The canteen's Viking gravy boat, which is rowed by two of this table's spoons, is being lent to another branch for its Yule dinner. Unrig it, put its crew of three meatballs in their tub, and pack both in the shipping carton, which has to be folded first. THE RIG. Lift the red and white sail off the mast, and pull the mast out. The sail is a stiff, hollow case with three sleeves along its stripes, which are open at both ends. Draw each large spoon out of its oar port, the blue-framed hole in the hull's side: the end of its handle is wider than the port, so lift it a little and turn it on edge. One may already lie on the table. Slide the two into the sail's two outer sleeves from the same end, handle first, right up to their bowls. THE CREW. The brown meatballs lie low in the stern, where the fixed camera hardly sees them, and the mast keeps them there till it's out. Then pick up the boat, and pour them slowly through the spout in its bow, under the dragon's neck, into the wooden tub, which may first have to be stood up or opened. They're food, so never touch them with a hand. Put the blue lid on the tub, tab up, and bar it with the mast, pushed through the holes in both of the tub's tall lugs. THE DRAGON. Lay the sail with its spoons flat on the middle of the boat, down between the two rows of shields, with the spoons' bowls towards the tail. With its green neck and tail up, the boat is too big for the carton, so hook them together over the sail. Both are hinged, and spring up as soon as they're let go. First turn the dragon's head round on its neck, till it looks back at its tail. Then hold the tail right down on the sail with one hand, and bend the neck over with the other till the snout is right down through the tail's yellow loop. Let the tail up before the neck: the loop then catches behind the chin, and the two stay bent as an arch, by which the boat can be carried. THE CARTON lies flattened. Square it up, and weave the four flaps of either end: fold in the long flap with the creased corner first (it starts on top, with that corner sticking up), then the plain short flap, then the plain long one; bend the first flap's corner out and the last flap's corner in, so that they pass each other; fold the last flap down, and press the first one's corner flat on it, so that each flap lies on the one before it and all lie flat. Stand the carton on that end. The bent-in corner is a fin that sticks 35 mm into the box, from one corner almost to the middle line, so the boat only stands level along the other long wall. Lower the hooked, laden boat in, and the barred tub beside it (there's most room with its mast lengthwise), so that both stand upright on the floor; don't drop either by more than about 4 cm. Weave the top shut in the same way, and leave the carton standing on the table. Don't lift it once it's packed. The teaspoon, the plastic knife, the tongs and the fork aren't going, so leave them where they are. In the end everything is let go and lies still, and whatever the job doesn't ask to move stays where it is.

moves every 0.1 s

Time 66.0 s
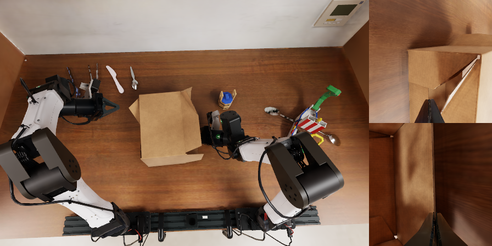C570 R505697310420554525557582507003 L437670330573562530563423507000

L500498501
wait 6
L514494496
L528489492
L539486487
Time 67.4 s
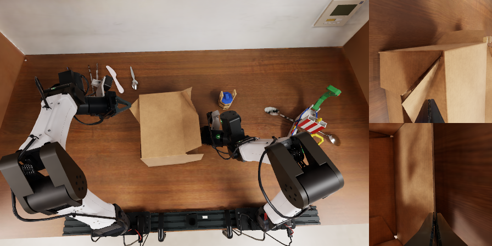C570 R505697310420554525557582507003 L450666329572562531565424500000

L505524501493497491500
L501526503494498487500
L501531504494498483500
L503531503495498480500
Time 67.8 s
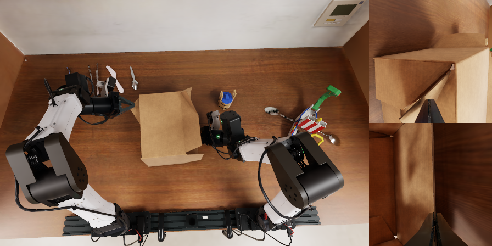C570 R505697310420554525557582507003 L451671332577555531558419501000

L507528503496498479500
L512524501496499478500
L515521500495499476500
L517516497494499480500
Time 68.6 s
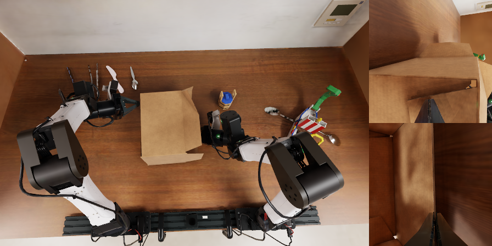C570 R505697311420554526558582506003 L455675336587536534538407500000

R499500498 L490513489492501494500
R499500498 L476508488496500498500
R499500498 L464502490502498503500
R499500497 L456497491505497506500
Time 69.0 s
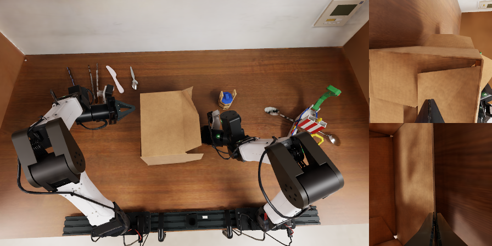C570 R505697311420554526558582506003 L449675331588537531536407509000

R499500498 L468501495505499506500
R499500498 L473494487505497512500
R499500498 L475486477503495518500
R499500498 L470475467501491522500
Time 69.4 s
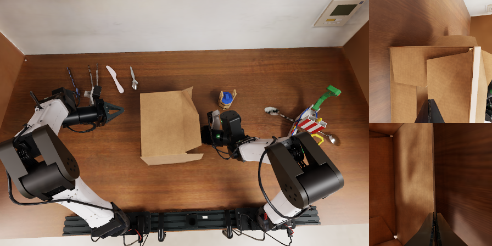C570 R505697311420554526558582506003 L440670327581546537548412505000

R499500498 L467469465501490524500
R499500498 L468474462498489524500
R499500498 L468481461495488523500
R499500498 L468482461494488523500
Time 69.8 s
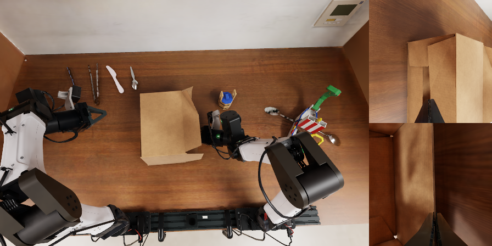C570 R505697311420554526558582506003 L430656317562563547568427507000

R499500498 L467482462495488524500
L466481463495488524500
L464478464497488525500
L462475466498488526500
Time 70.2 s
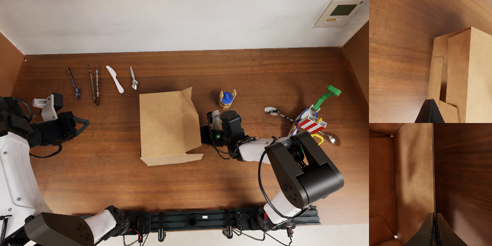C570 R505697311420554525557582507003 L421646304539576551582446518000

L462472466498488526500
L462472466498488526500
L462472465498488526500
L462472465497488525500
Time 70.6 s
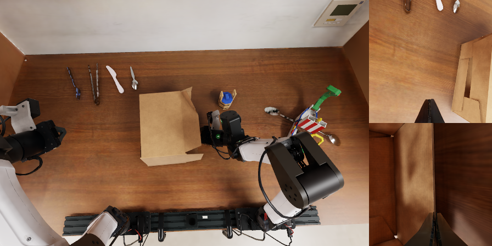C570 R505697311420554525557582507003 L411635293511582556591469528000

L462471464497489525500
L462471464497489525500
L463471463497489525500
L474482474497492517500
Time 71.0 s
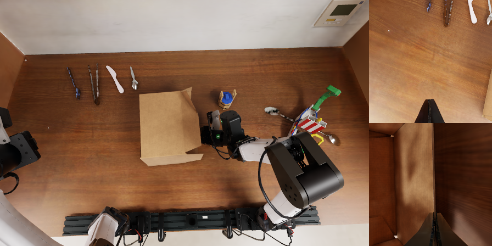C570 R505697311420554525557582507003 L400623283483581556592493538000

L484493486497495509500
L491503494497498503500
L492505496497498501500
L493505497497498500500
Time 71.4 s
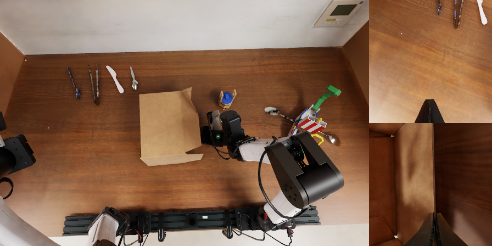C570 R505697311420554525557582507003 L399621281478580555592499539000

L494505498498497500500
L494504498498497499500
L494504498498497499500
L494504499
L494504499
L494504499
L495504499
L495504499
L495504499
L495504499
L495504499
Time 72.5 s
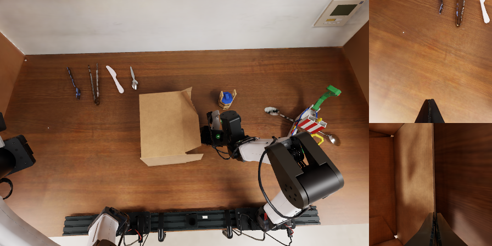C570 R505697311420554525557582507003 L398622280477581554592500539000

L495504500
L496503500
L497502500
L498501499
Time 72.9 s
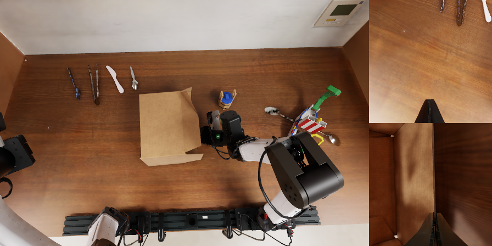C570 R505697310420554525557582507003 L398622280477581553592500540000

L498501500
L498501500
L498501500
L498501500
L498501500
L498501500
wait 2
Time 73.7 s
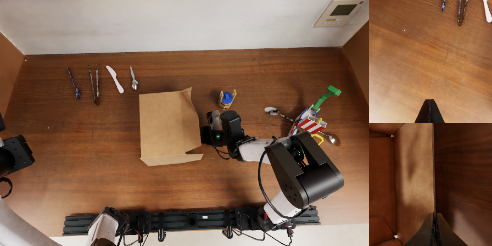C570 R505697310420554525557582507003 L397623280477582553591499541000

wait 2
R500488500500500499498
R499475499500500497498
R497462501502500496498
R495455507505500495498
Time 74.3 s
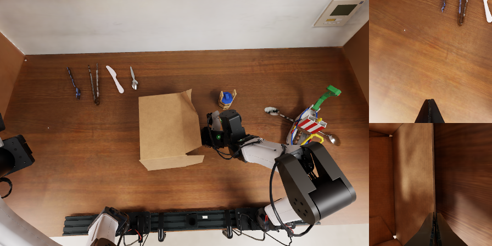C570 R505692306422560520561579501003 L397623280477582553591499541000

R494449513508500495498
R493445516511500495498
R492445515511500494498
R493447514511500493498
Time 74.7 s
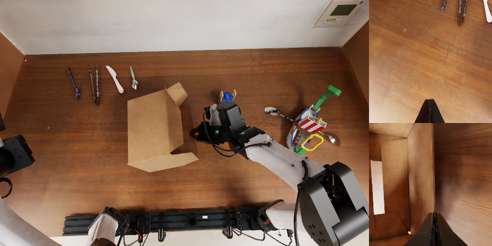C570 R503680306426565518567574503003 L397623280477582553591499541000

R494448513511500491498
R495448512512500489498
R494447512512500487498
R494446512513500486498
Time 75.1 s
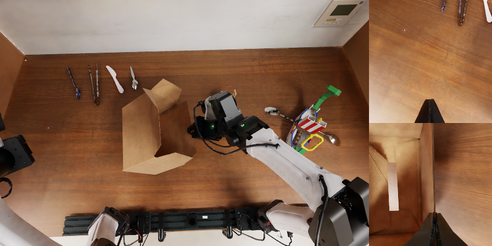C570 R501667305435574517576565506003 L397623280477582553591499541000

R492449512514500483498
R492452511514500480498
R489459511514500477498
R488469512514501475498
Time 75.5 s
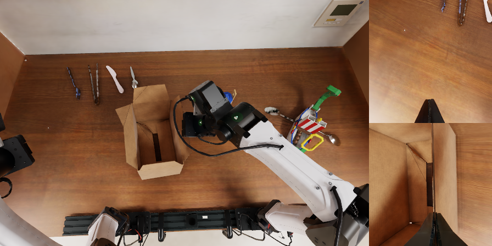C570 R496653302451585518587547514003 L397623280477582553591499541000

R487477512514501474498
R487480512513502473498
R484485513513503473498
R481489513514504474498
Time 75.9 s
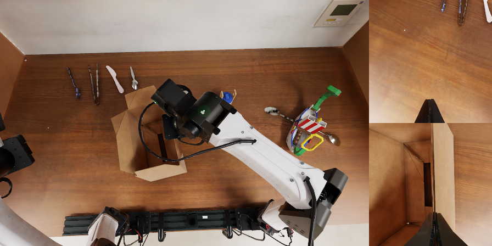C570 R489648300476595522596519522003 L397623280477582553591499541000

R477494512514504475498
R474497512513504475498
R477509513512504481498
R480520514511504489498
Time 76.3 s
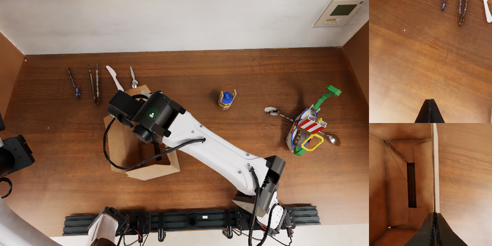C570 R481649300500596529597493523003 L397623280477582553591499541000

R481521512506502501498
R474515512502500512498
R471511508498498517498
R471503504495496520498
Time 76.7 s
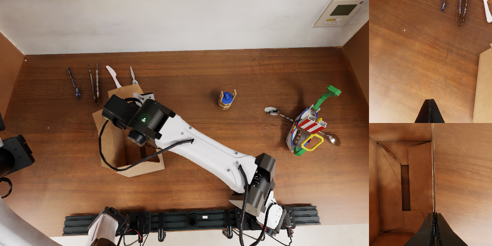C570 R471654303488594533597504524003 L397623280477582553591499541000

R466502503493495522498
R465502502492494521498
R465501501491494520498
R465501501491493520498
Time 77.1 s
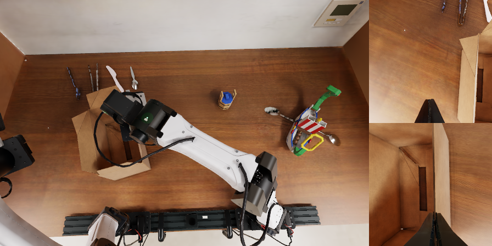C570 R457654303462589525591530530003 L397623280477582553591499541000

R465503504491494518498
R466507506491494516498
R466508507491495514498
R468503507493495513498
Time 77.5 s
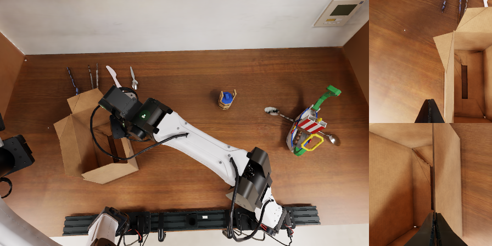C570 R446655303446583516582547533003 L397623280477582553591499541000

R473500507494496511498
R482499507496498508498
R485499508496499507498
R486499509497500507498
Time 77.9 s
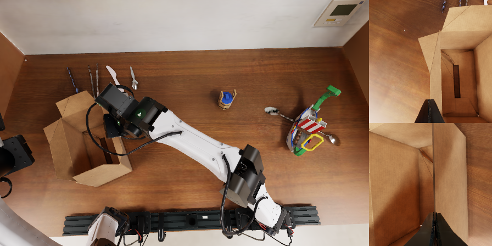C570 R440656303440579510577554534003 L397623280477582553591499541000

R485499510497500507498
R487499511498501506498
R488499511498501506498
R489499511498501505498
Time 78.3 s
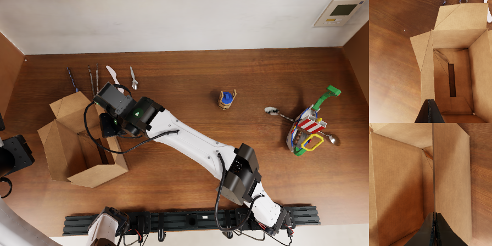C570 R436656303436576507573559534003 L397623280477582553591499541000

R489498511498501505498
R491498512499501505498
R495498511499502504498
R496498511499502503498
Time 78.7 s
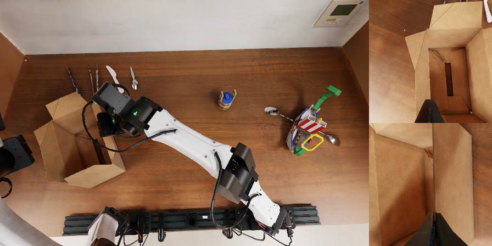C570 R434656303434575505572561534003 L397623280477582553591499541000

R498498511500502502498
R498498512500502502498
R499498511
R499498512
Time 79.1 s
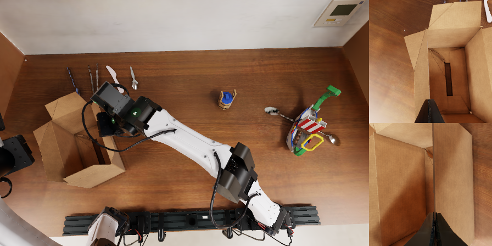C570 R433656303433575505571561534003 L397623280477582553591499541000

R500498511
R500498511500502502498
R500498511
R500498511
R500498511
R500498511
R500498511
R500498511500502502540
R500498511501502501540
R499498510501502501540
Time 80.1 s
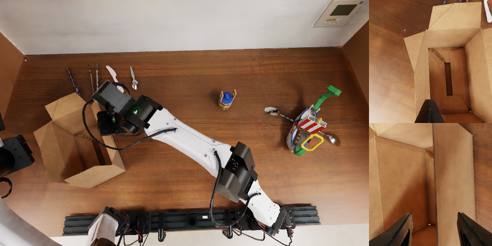C570 R433655303433574504571562534046 L397623280477582553591499541000

R499499510501502501540
R500501509501502500535
R501502509501502500515
R501501509
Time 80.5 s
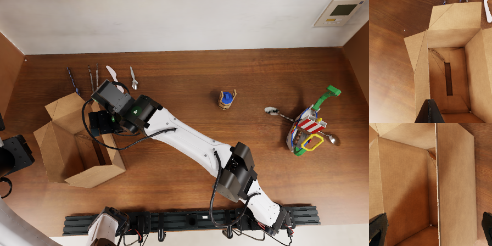C570 R433655304432574504570563534085 L397623280477582553591499541000

R501502509
R501502509
R501502509
R501502509
R501502509
R501501508
R500502507
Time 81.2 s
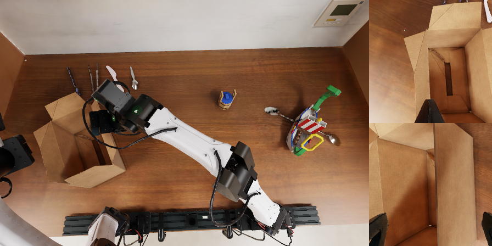C570 R433655304432574504570563533085 L397623280477582553591499541000

R500501506
R500501506
R500502506
R500501506
R500502506
R500501506
R500501506
R500502506
R500502506
R515486505
R531470503
R544467506504501497500
R549462510508500497500
R546465511512499497500
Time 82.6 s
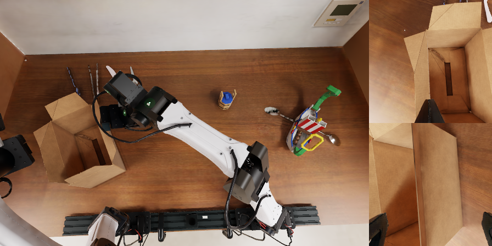C570 R444649306435576506573560532085 L397623280477582553591499541000

R546480514513498494500
R548492517514498490500
R549498520515498488500
R550497521516498488500
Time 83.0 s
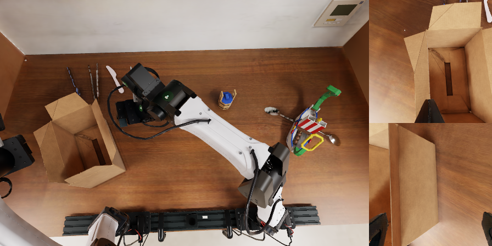C570 R457648311441580511577551539085 L397623280477582553591499541000

R551494521517498488500
R551492520517498488500
R552493521517498488500
R552494520517498487500
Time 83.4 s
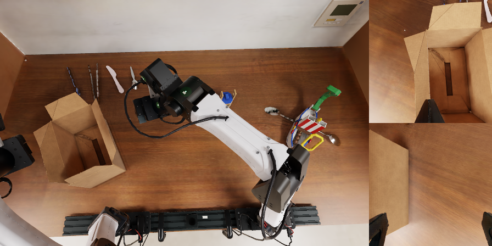C570 R471649317450584520581537545085 L397623280477582553591499541000

R551495521517498487500
R550494521517497487500
R550494521517497488500
R550494521517498488500
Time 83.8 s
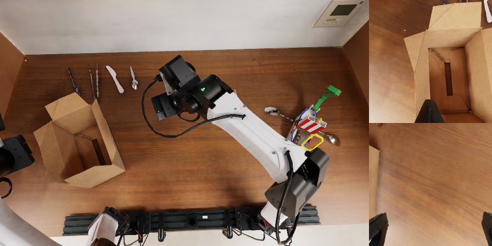C570 R485650323458586530583523551085 L397623280477582553591499541000

R550496520515499488500
R550498518512501488500
R550500517510502488500
R550503516506506490500
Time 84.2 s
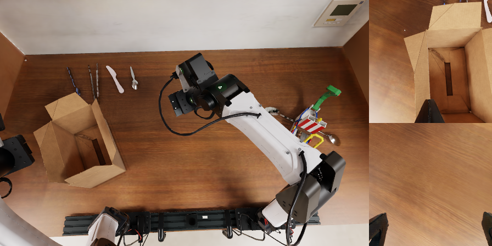C570 R499652329468587537586510551085 L397623280477582553591499541000

R549505514502508492500
R548506513500510493500
R548508511498511494500
R549512508496512494500
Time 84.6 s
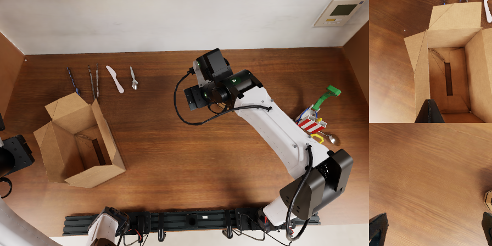C570 R513656334475589538591507541085 L397623280477582553591499541000

R548514507494513494500
R548516507493513494500
R546518508493514494500
R543520509493513494500
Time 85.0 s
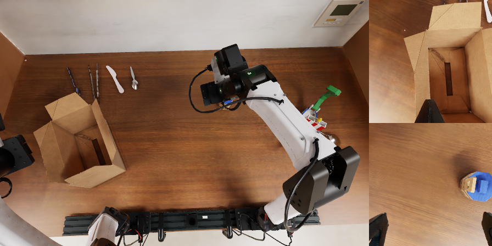C570 R527660337483592534596507529085 L397623280477582553591499541000

R532517506494510495500
R527513506495509495500
R524510506496508496500
R524508508497508496500
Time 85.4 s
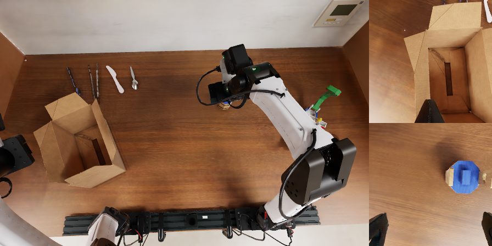C570 R534665337488595529598506521085 L397623280477582553591499541000

R523505508498508496500
R519502507499507496500
R517501506500506497500
R516501506500505497500
